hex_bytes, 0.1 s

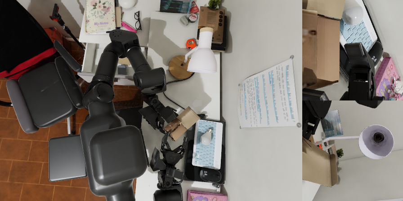R 125 765 -20, 31 -5 95, 93 20 -30, 81. L 109 822 16, 54 60 -59, -74 1 -67, 87. Camera 916, 0 98 19, 100 0 0

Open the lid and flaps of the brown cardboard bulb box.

7FC8077FF8008008003B58007F9800800800800501
